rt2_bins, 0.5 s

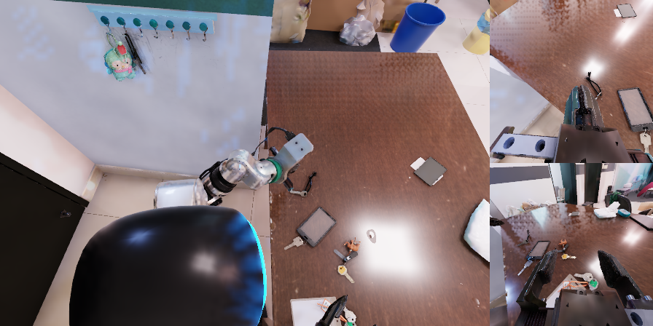R 309 -109 111, 79 60 -14, 58 -80 -15, 71. L 283 262 109, 74 31 -61, 35 -94 -5, 0. Camera 84 -14 711, 9 46 -89, 98 -19 0

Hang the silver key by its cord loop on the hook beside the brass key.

0 128 128 128 128 128 128 0 138 129 115 113 126 109 183
